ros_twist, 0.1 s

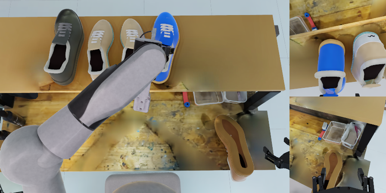R 249 -433 274, 75 30 -58, 37 -93 0, 69. L 540 -48 397, 54 -13 -83, 21 98 -2, 69. Camera 151 -7 1118, 31 -1 -95, -1 -100 0

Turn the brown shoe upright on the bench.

right_twist: {linear: {x: 0.000, y: 0.000, z: 0.000}, angular: {x: 0.00, y: 0.00, z: 0.00}}
right_gripper: {position: 0.069}
left_twist: {linear: {x: -0.075, y: 0.159, z: 0.009}, angular: {x: -0.12, y: 0.08, z: -0.03}}
left_gripper: {position: 0.069}
